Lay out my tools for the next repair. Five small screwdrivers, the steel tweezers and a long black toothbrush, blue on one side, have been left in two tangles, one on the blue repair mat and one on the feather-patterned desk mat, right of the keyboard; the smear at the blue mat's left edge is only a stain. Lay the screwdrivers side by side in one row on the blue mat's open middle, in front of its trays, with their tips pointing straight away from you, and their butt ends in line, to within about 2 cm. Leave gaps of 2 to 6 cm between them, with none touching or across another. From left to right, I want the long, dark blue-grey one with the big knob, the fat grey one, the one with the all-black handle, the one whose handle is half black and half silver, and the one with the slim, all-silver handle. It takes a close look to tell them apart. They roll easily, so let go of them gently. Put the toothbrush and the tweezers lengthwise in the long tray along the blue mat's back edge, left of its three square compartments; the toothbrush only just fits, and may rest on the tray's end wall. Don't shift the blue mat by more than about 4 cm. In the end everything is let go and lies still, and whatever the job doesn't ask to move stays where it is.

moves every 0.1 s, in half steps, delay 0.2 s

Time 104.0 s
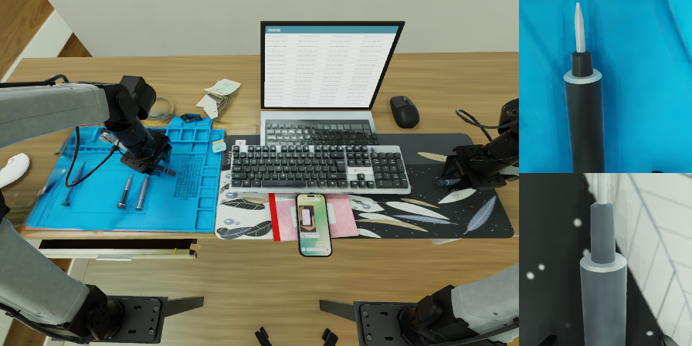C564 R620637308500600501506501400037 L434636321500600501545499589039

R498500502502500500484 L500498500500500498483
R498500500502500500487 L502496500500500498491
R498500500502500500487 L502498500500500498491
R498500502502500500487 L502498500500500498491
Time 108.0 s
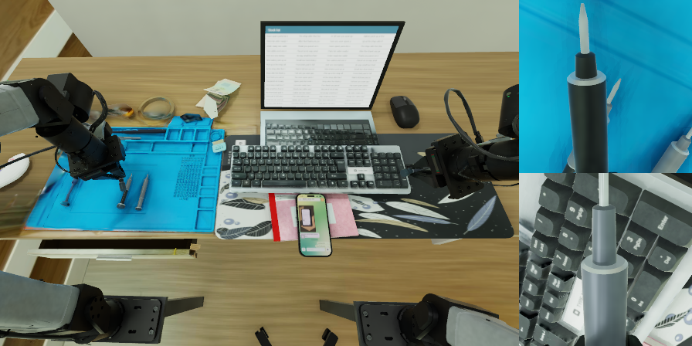C564 R577609304478589540531545416013 L414626311501600500591499542009

R408452524544476524490 L471500485500542502491
R404450523544476524490 L471502485500544502491
R404448523543474526490 L471504485500546502491
R409446522541474526490 L473504484500542502491
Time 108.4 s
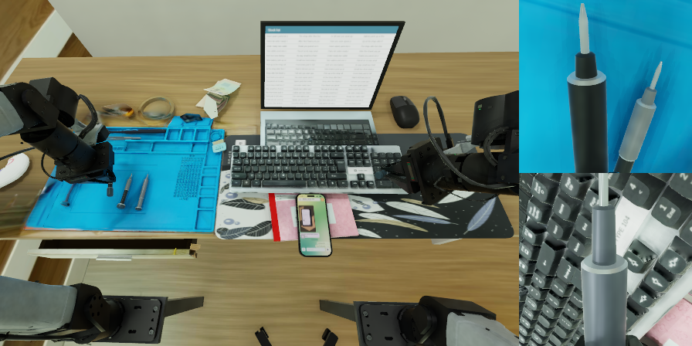C564 R564609304465581547535557426013 L409626308501600500597499525009

R407442522541472528490 L476516488502538502491
R403440521542472530490 L481528492502534502491
R408440518541472528490 L482534496502528502491
R406438517540470530490 L487532503502520502491
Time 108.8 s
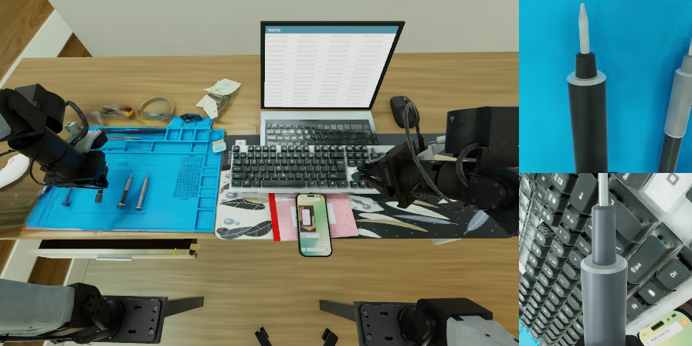C564 R551609304453573550537568436013 L405627305501600499600499508009

R408436518540472530490 L491530510503512503491
R410436516538472529490 L496530509502508502491
R433442515533478524490 L496528507
R445442518530480523490 L497526505
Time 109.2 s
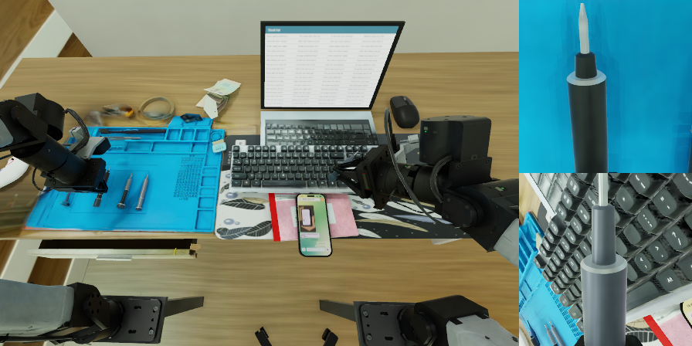C564 R538608304440563549538577448013 L404630304500600500600500499009

R449444515528482521490 L497524505
R448448511526480520490 L498524502
R452450505524480520490 L498524502
R457452507525482518490 L498522500
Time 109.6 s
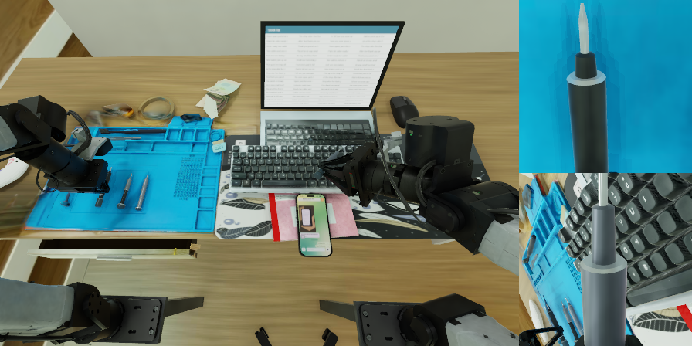C564 R531606305433556549536582455013 L403632304500600501600500498009

R462452506523484517490 L498522502
R464452504523484517490 L498520500
R464452504523484516490 L498522500
R464452504523484516490 L500522500
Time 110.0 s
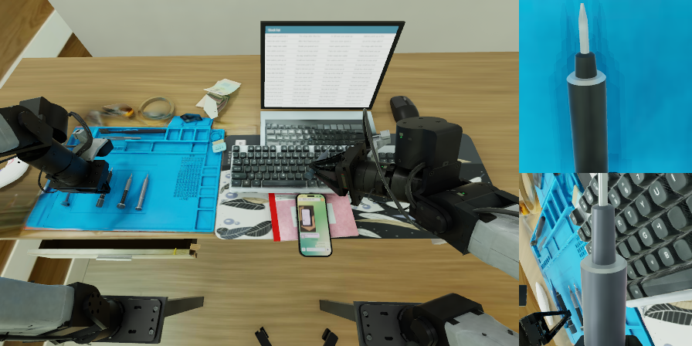C564 R527606305428552547535584459013 L403633305500600501600500498009

R469452503521486515490 L498520500
R477454503520488513490 L498518500
R483454504518490512490 L498516500
R483456502516490512490 L500516500
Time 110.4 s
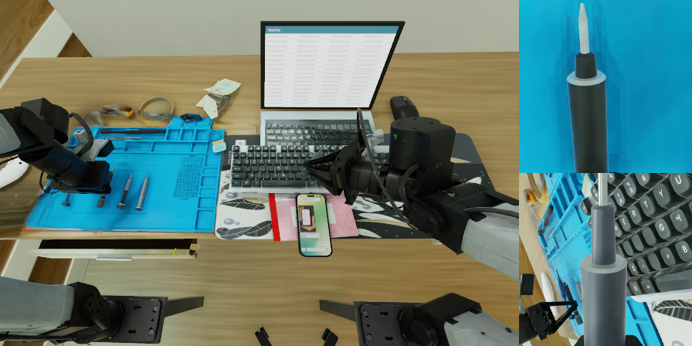C564 R524605305426549546534586462013 L403634305500600501600500498009

R483458502516490510490 L500516500
R485458503516490510490 L500514500
R487460503516492510490 L500508500
R491466504513494507490
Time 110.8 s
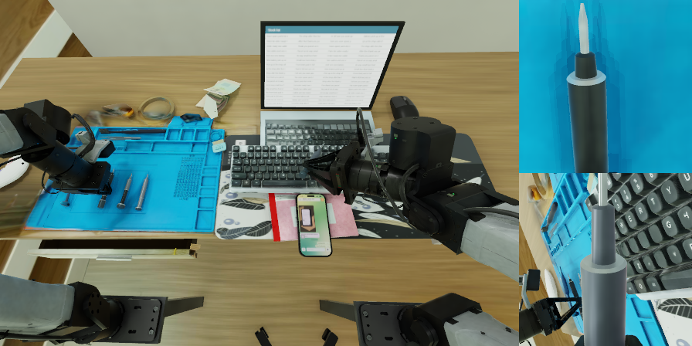C564 R523604305425547545533587464013 L403635304500600500600500498009

R493474503511496505490
R498482502508498502490
R500488502
R500494502
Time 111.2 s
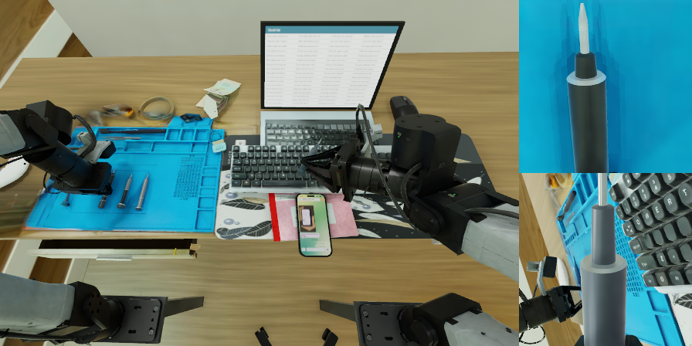C564 R522601305422543545531590469013 L403636305499600500600501497009

hold
hold
hold
R489498502502496500490 L500500500500500500535
R479498501502492502490 L500500500500500500535
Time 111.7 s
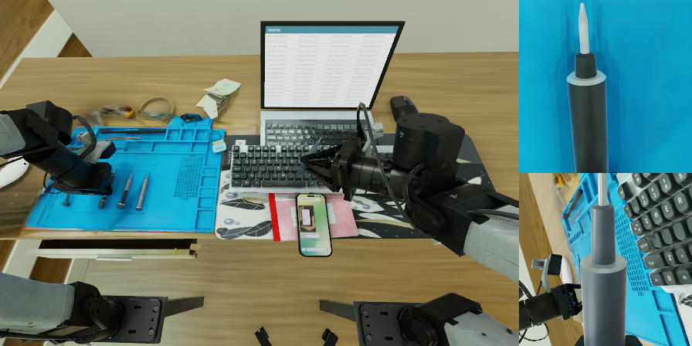C564 R521600305421542545531590470013 L403636304499600500600501497009

R451496499503480505490 L500500500500500500525
R427498498504470509490
R439500498502474509490
R435498495508472512490 L500490500
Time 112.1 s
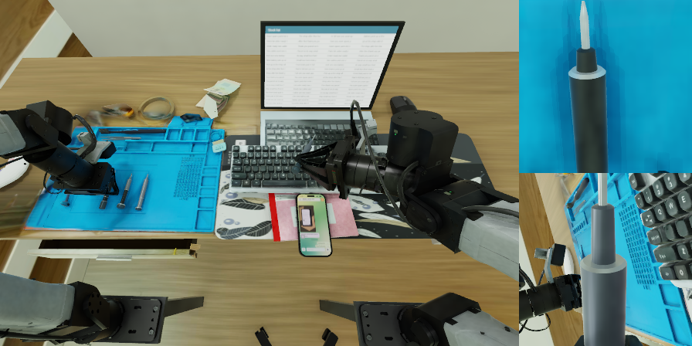C564 R517599305418540541531591474013 L403636304499600500600501497043

R429492496511470515490 L500482500
R431492497509472514490 L500480500
R427490496510470519490 L502458502
R423486497514470522490 L501436506
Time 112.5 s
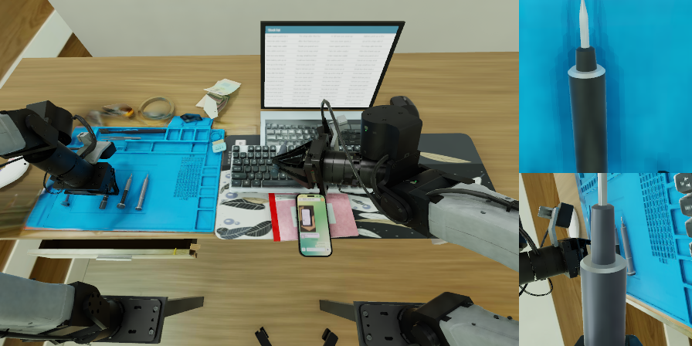C564 R506599304411535529530593481013 L403636304500600499600500497043

R433490497512474521490 L500430510504500499500
R437490496510476521490 L520418513506498491500
R443486497510478521490 L541416507504500482500
R439486498509478523490 L561410504503500476500
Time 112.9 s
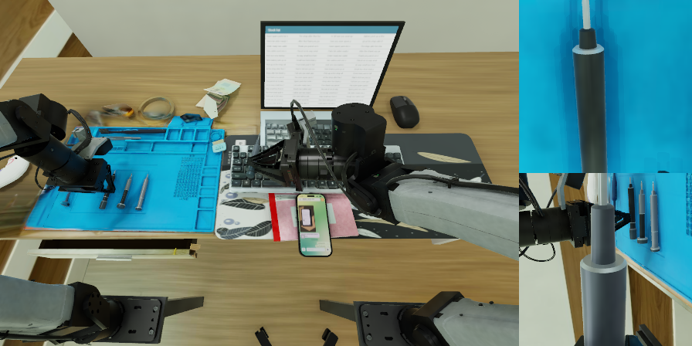C564 R494599304405526517524597491013 L403630304500600498600500497043

R449492497506482518490 L579416504503498468500
R464496496503488515490 L592422503502496464500
R476496499501492513490 L596432501501496459500
R485500501500494508490 L600432502502496457500
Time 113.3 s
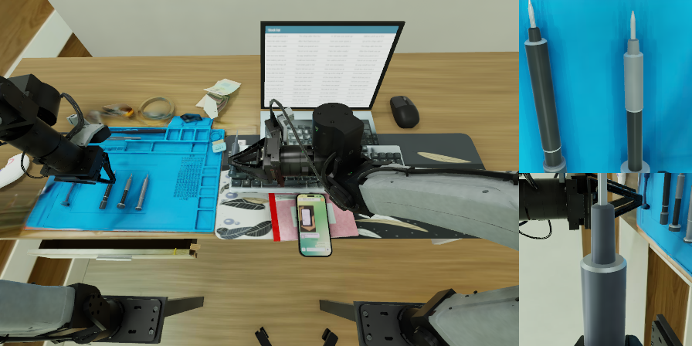C564 R485597303402516508516599499013 L410621306509600499599491496043

R492506500497496505490 L600430504502494455500
R496508501 L601428507502494455500
R498512500494500501490 L601426507502494455500
R498516502492500498490 L601426507502494455500
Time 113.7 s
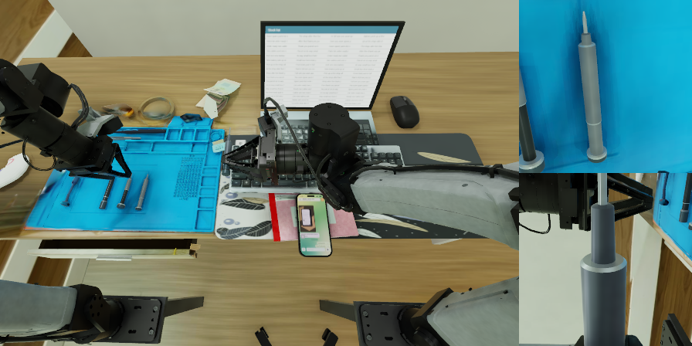C564 R483595303401511505511599503013 L423615306527596497596473496043

R500518502490500498490 L601426507502494455500
R500518502492500498490 L601424507502494453500
R500512500 L601422507502496453500
R500504500 L599422508502496453500
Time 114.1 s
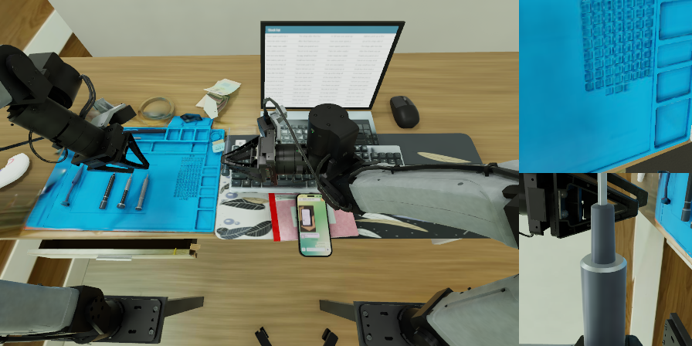C564 R483596303401511505511599501013 L437608307544590496590456496043

L601420509502496453500
L601418509502494453500
L598418510502494453500
L600424513504494454500
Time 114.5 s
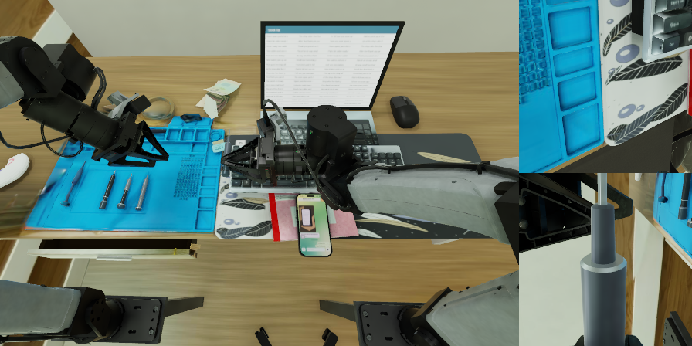C564 R483596303401511505511599500013 L450602308559580495580441498043

L603426515506496454500
L601430515508496457500
L596450512507496463500
L582470509507496471500
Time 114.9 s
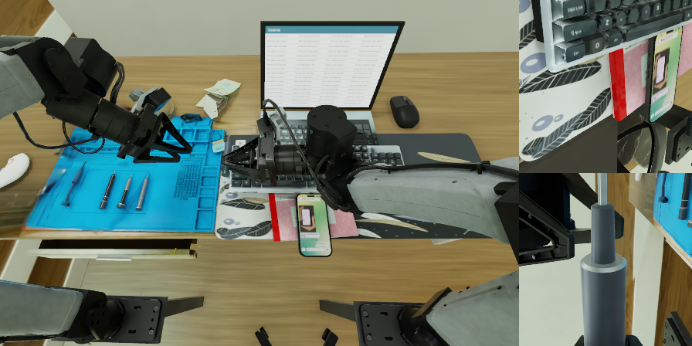C564 R483596303401511505511599500013 L464597308572569494569428500043

L570482508505496477500
L553478510506496481500
L542476512508496483500
L537478508507498485500
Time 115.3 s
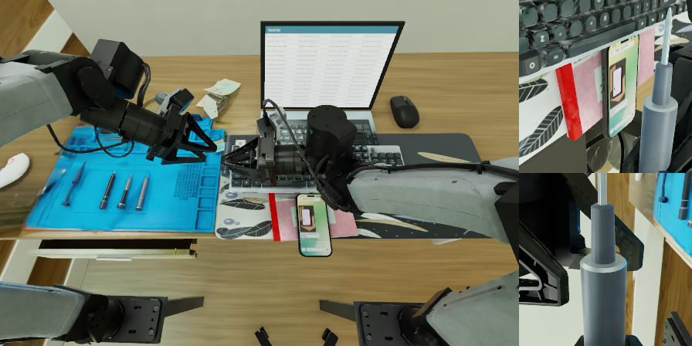C564 R483596303401511505511599500013 L476597308578563494563422501043

L534480504507498487500
L530480503507500487500
L528480502507500489500
L530480503509502490500
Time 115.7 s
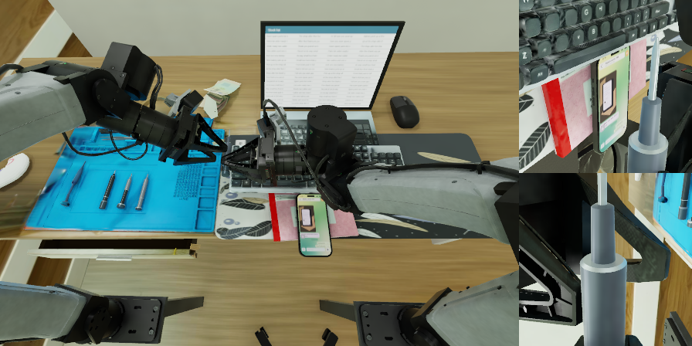C564 R483597303401511505511599500013 L480599309579561496561421502043

L533482499509502490500
L529486500506502491500
L518482504506500491500
L511478505508500492500
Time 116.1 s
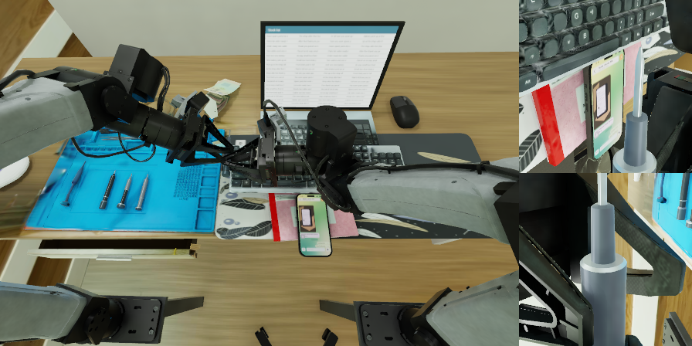C564 R483597303401511505511599500013 L483600309580560496560420501043

L509480504506500493500
L508480502506500493500
L508480502506502493500
L508480500506502493500
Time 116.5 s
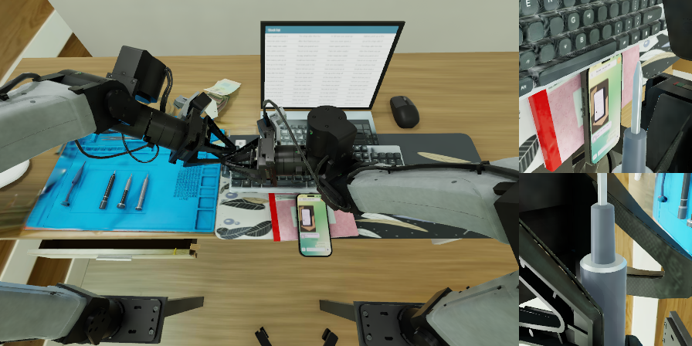C564 R483597303401511505511599500013 L484600310580560497560420501043

L508480500506502493500
L507480497503502495500
L505484497
L502488498
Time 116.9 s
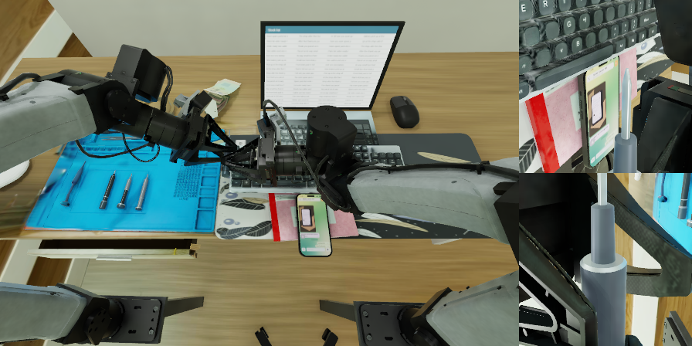C564 R483597303401511505511599500013 L484599310581559497559419500043

L502492500
L502496500
L500496502
hold
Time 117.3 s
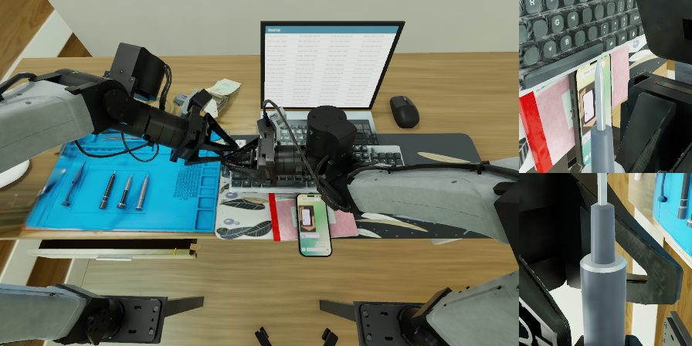C564 R483597303401511505511599500013 L485598310582558497558418499043

hold
hold
hold
hold
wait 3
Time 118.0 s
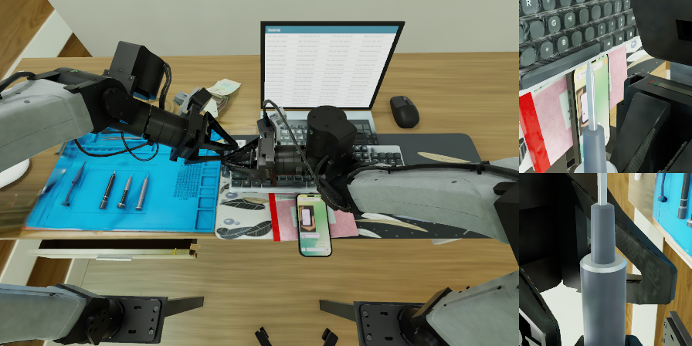C564 R483597303401511505511599500013 L485597310582557497557418499043

hold
L500502500502500500460
L500502500502500500460
L500502500502500500478
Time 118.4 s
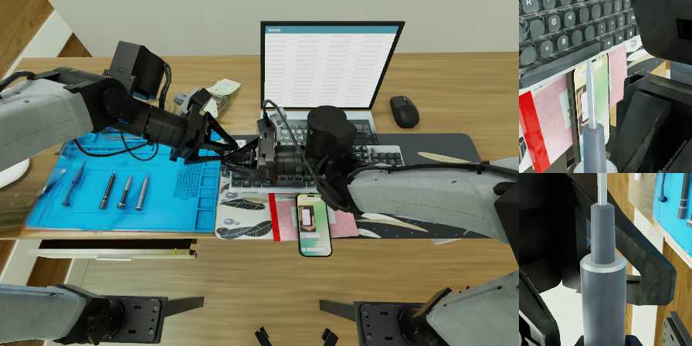C564 R483597303401511505511599500013 L485597310582557497557418499043

L500502502502500500487
L500502502502500500487
L500502502502500500487
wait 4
R500500500500500500525
R500500500500500500525
R500500500500500500521
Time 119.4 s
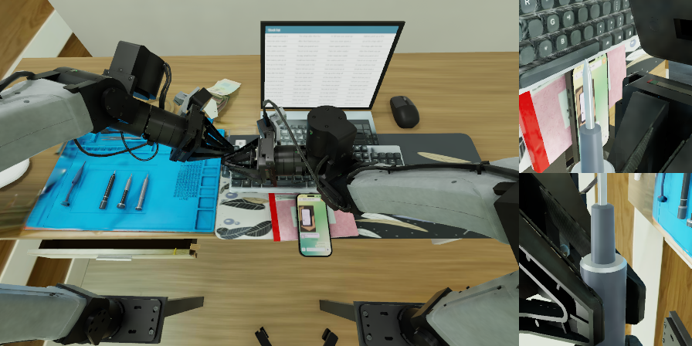C564 R483597303401511505511599500015 L485597310582557497557418499013

hold
L498504498
L498504498
L498504498
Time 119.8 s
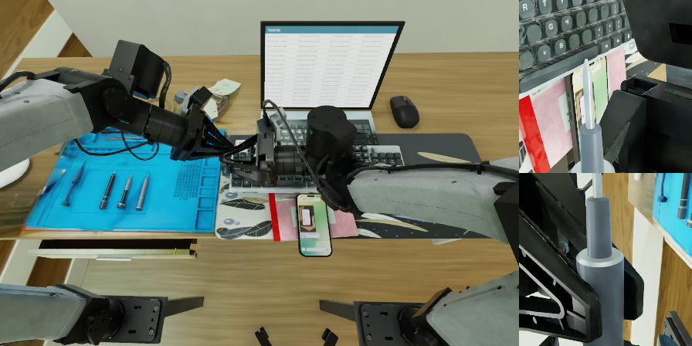C564 R483597303401511505511599500037 L485597310582557498557418498013

L499504496
L499504496
R513500499 L486494497
R525498500 L474484498
R548496499498500498500 L449472497499498504490
R569492495 L428460500501498504490
R577490493499500496500 L422452499505498505490
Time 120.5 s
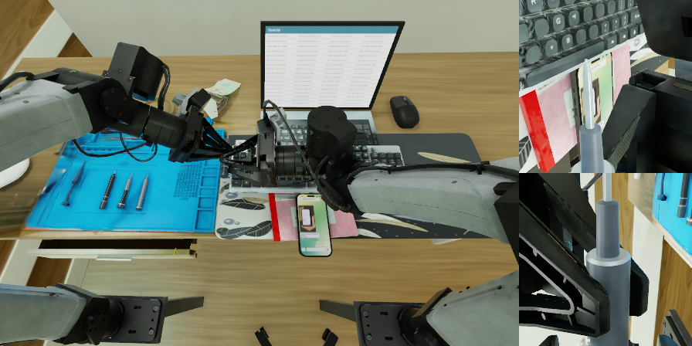C564 R483597303401511504511599500037 L483598309581558497558419499013

R578490489499498494500 L421472494508498512490
R579494485496494491500 L419496486508498520490
R582496482494494488500 L415516487508498527490
R562504481492494490500 L437514490505500522490
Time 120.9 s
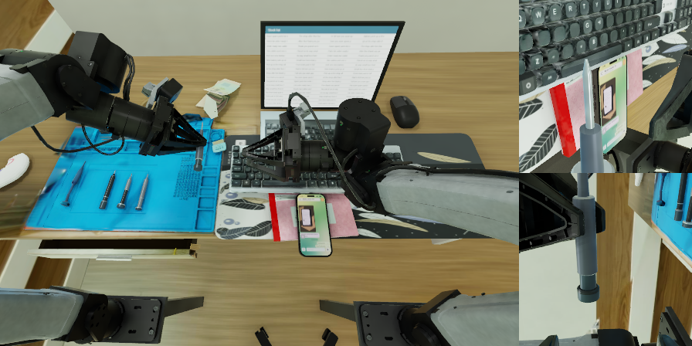C564 R495593304401511507511599503037 L471593311579561503561421498013

R559504477490492491500 L435524489505498524490
R563500477489490493500 L429532488504498528490
R574490480489492493500 L414538491505496532490
R559484485493494496500 L433530489502498525490
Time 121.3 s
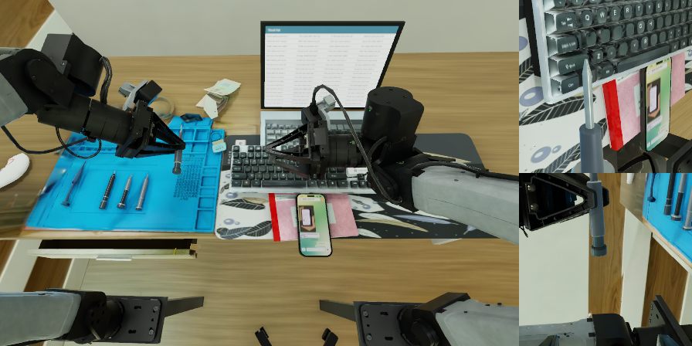C564 R505591303401515506515599503037 L460596311572569508570429496013

R552482481494492501500 L433532487500498527490
R550486477491492504500 L429534486500498529490
R560482479490494508500 L415540487499498533490
R549480483492496506500 L431532488498498526490
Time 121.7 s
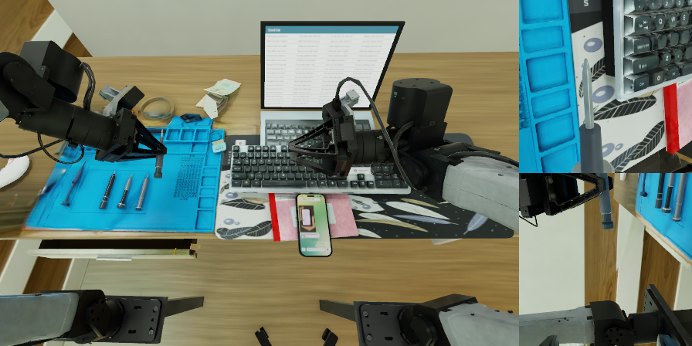C564 R515588303402517506517599503037 L449600311561578512579439496013

R533478481494494507500 L431534486496500528490
R523482479494494507500 L425536485495500530490
R523484481494496509500 L413542486494500534490
R520486486494498507500 L429536486492500527490
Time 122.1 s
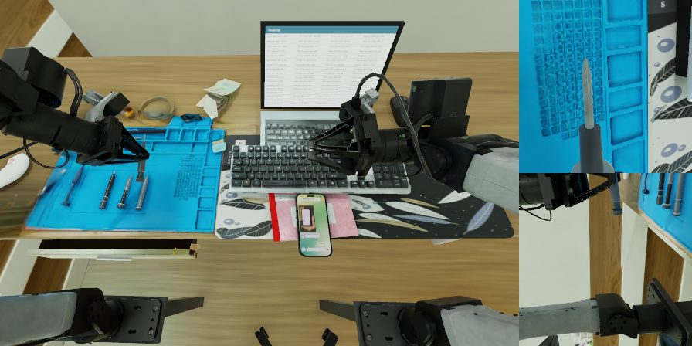C564 R522586303401515506516599501037 L438605311550585515587450496013

R513486487496496507500 L429538486490502526490
R507488487495496505500 L425542487489502528490
R506488491495496505500 L412550488487500530490
R506488493495498505500 L431544488486502526490
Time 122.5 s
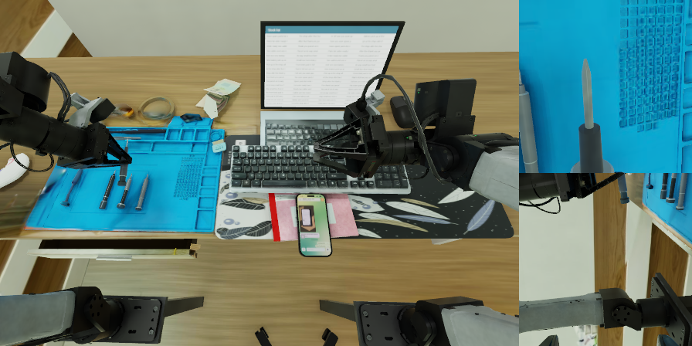C564 R524586302401514505514599501037 L427608311537591516593463497013

R506488493495498505500 L428544490486502526490
R503492495495498503500 L424544491484504527490
R501494494 L410548492483502529490
R501494496 L426538493486502524490
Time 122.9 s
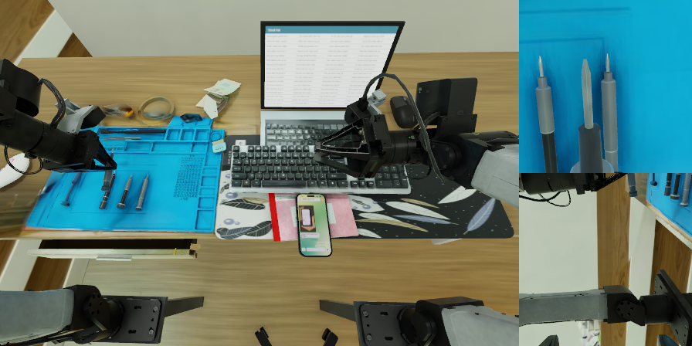C564 R524585301401513504513599500037 L416613310525596513597475498013

L425536495486502524490
L422536499486504526490
L414542499484504527490
L430532500486502524490
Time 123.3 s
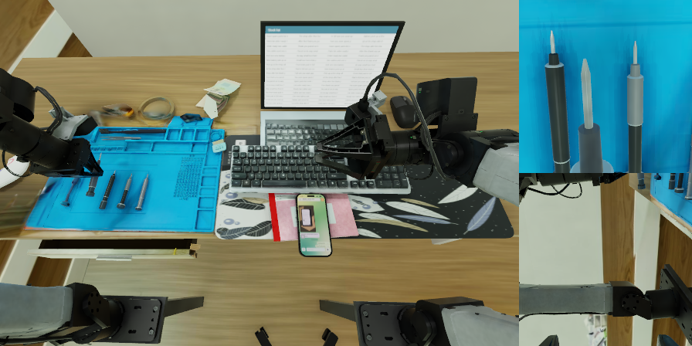C564 R524585301401512503512599498037 L405619309513599507599487499013

L446534504490502518490
L460538505493502513490
L467546503494502509490
L472546498492500506490
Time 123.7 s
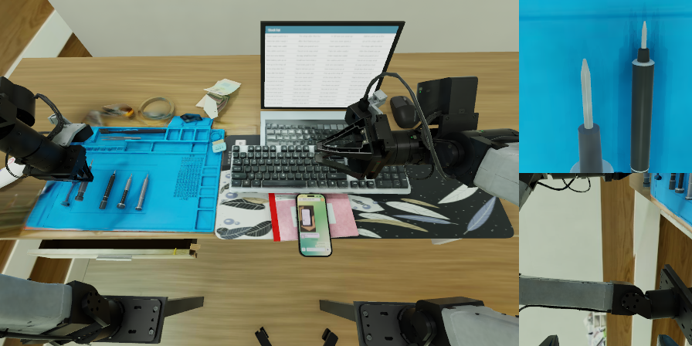C564 R524584301401512503512599499037 L396624309504600502600496498013

L483536492491500504490
L490536491491500502490
L492534490491498502490
L494536488492498500490
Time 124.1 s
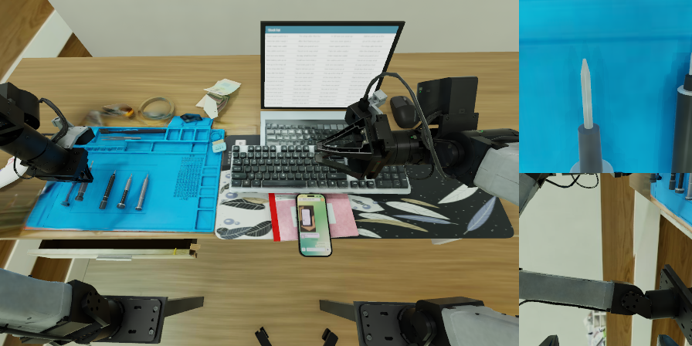C564 R524584301401512503512599499037 L393629310500600503600500497013

L497534487490498500490
L496532489492498500490
L496532489492498500490
L497534487490498498490
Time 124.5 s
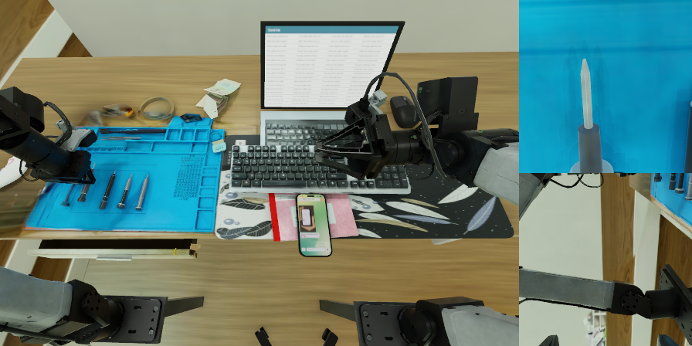C564 R524584301401512503512599499037 L393631310499600503600501497013

L497530487490498498490
L499524487490498498490
L499520485492498498490
L499518485490498498490
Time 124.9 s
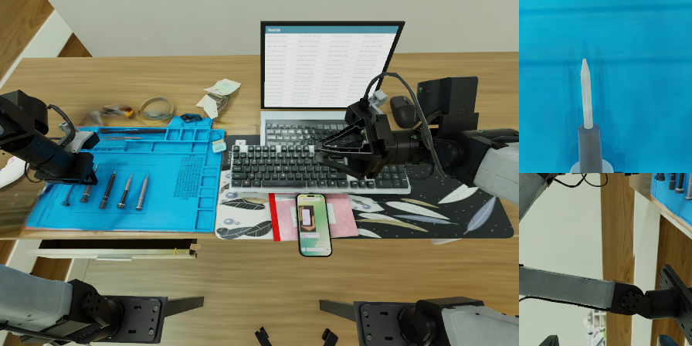C564 R524584301401512503512599499037 L392634311499600503600501497013

L500518484490498498490
L499516485490498498490
L499514485492498498490
L499508487494498499490
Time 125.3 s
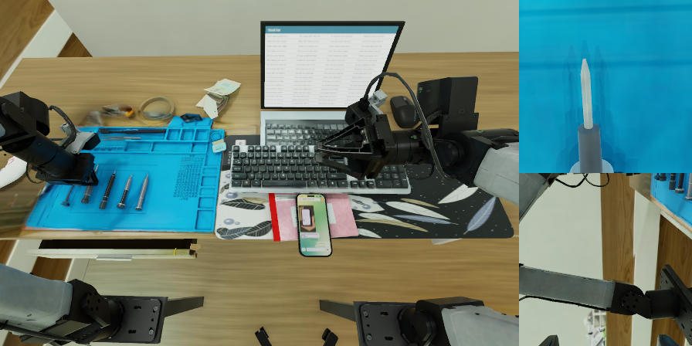C564 R524584301401512503512599499037 L392635310499600502600501497013

L500504492
L501502496
L501502496
L501502496
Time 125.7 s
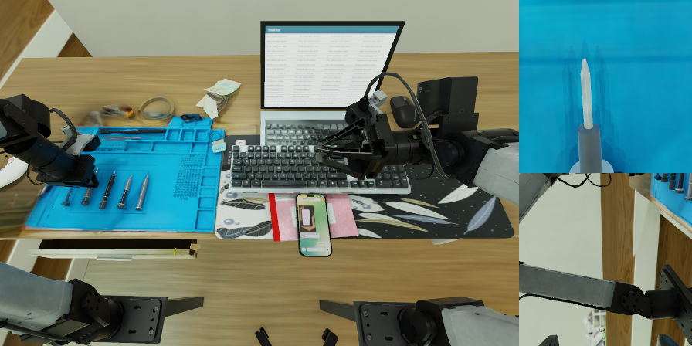C564 R524584301401512503512599499037 L392636309499600500600501497013

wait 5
L500500500500500500531
L500500500500500500531
L502500500500500500523
hold
hold
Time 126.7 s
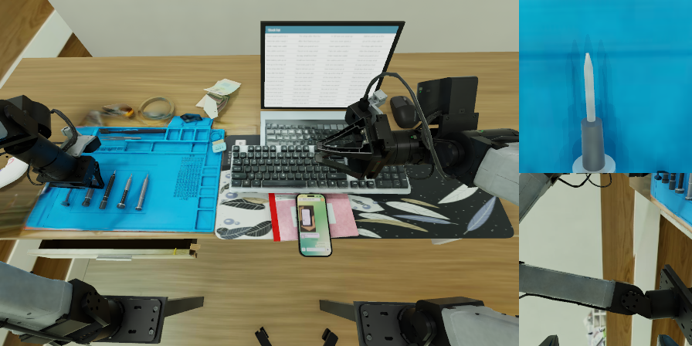C564 R524584301401512503512599499037 L392636309500600500600500497043

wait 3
L500488500
L500478500
L500454502
L499428506
L502386509514500503500
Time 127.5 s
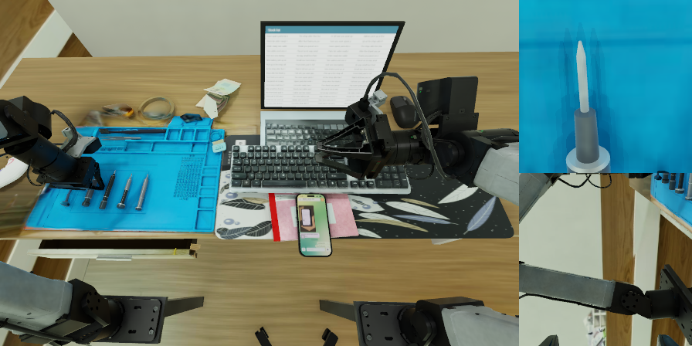C564 R524584301401512503512599499037 L393636308501600497600499497043

L507354506524500503500
L517336496532500503500
L527334490537502498500
L534340485540502497500
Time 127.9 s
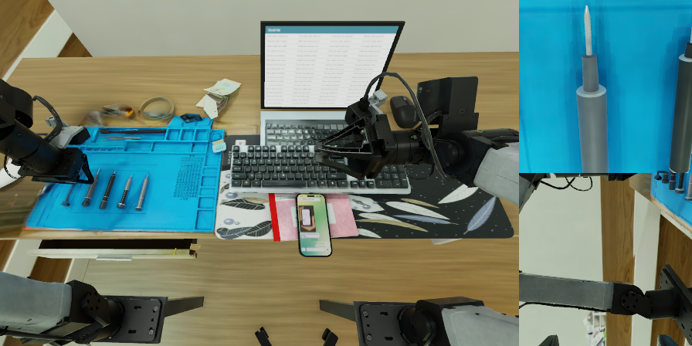C564 R524584301401512503512599499037 L393622308499600502600501497043

L537344484542502495500
L537344484545502494500
L538342486545502494500
L538340486546502494500
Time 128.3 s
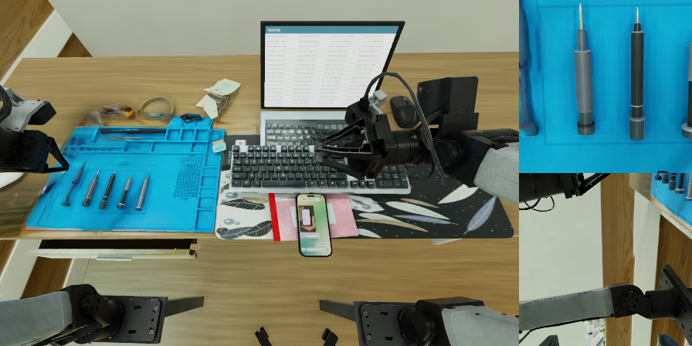C564 R524584301401512503512599499037 L397599304498598520600502498043

L540342485546504494500
L541348483545502494500
L539352482543502493500
L534380487536502494500
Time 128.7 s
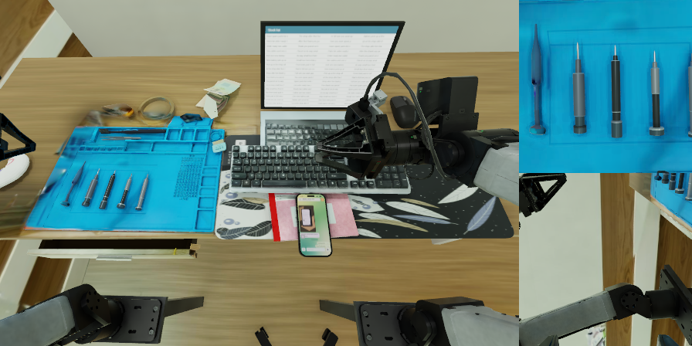C564 R524584301401512503512599499037 L401576302499591540600503498043

L527408490528502494500
L522446495520502494500
L515464499515502495500
L510470502513502497500
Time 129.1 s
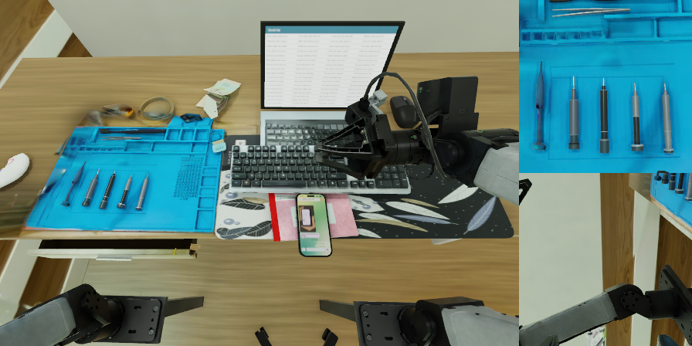C564 R524584301401512503512599499037 L404561300500585553600501498043

L507470504515502499500
L507470506514502501500
L506468508514502501500
L505470507514502501500
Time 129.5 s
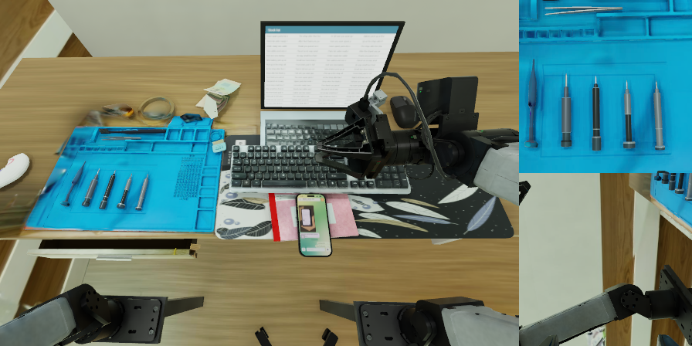C564 R524584301401512503512599499037 L405561299502585552600499498043

L503476505512502503500
L501488504508502502500
L499494506
L497498505
